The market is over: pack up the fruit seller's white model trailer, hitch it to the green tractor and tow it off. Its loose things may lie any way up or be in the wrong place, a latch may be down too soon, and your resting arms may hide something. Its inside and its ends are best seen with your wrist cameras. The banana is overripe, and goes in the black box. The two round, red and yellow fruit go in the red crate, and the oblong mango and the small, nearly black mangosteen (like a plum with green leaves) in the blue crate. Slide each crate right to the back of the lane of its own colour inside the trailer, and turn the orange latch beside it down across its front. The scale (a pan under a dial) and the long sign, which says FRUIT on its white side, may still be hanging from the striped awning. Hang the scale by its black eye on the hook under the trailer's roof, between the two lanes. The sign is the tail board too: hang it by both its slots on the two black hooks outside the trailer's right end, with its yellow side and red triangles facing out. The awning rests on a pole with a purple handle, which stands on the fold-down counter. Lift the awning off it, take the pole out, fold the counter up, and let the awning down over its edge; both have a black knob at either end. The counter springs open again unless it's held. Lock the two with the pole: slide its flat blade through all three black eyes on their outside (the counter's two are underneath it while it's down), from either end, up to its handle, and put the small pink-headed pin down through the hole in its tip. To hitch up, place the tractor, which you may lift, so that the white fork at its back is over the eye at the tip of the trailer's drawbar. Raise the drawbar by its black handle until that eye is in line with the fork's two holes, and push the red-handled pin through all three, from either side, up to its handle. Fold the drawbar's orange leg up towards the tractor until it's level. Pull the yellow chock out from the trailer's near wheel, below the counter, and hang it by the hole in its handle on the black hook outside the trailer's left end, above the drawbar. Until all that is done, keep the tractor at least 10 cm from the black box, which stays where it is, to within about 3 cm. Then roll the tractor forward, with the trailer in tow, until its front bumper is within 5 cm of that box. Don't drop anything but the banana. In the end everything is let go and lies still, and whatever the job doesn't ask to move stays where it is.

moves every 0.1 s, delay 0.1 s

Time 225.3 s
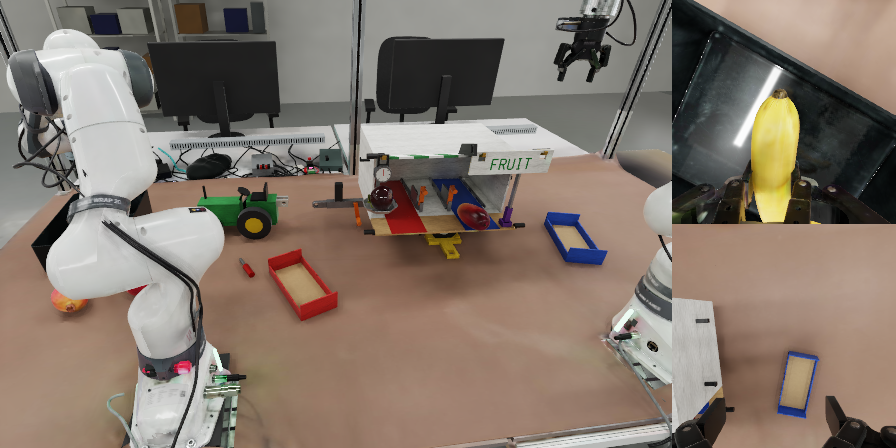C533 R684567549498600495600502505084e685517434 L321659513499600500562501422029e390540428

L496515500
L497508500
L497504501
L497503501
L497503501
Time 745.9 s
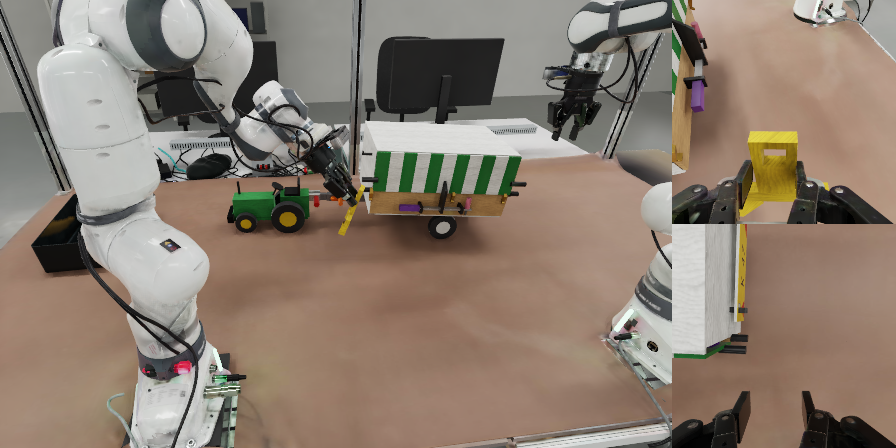C533 R660593501500600500599500514046e674515382 L512623475570570484486492401038e430514393

L475472573507479479490
L484476584507485484490
L490480591506490489490
L499485591505495493490
L505491590505498496490
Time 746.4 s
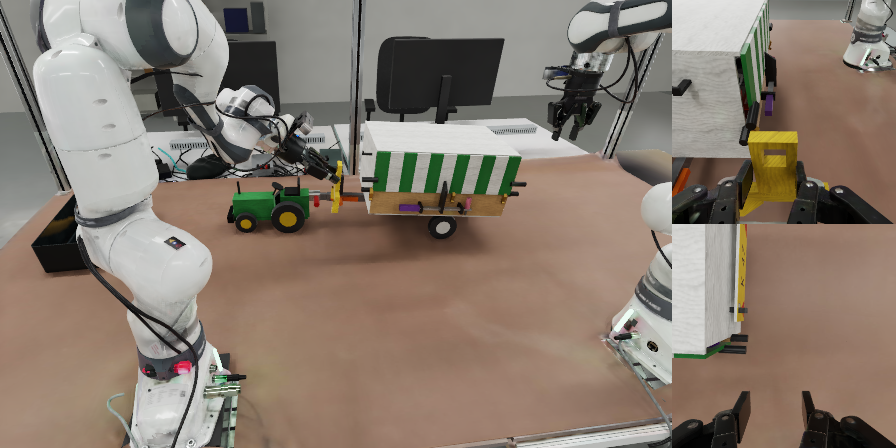C533 R660593501500600500599500514046e674515382 L503615496583556501505495400038e428515396

L509496581505499497490
L511498573504499497490
L517499558503499497490
L522498546503499497490
L527497535503499497490
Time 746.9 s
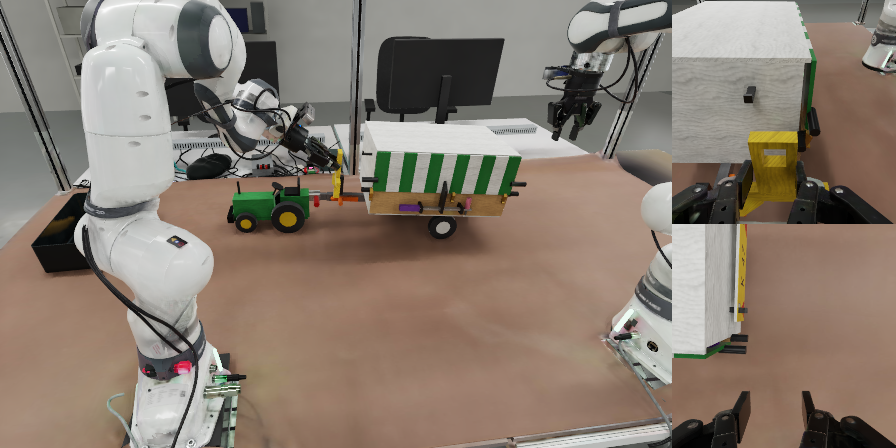C533 R660593501500600500599500514046e674515382 L506617514583556502504497400038e435520409

L531497528503498497490
L533496524503498497490
L533496523503498498490
L525495524503497498490
L517495524503497498490
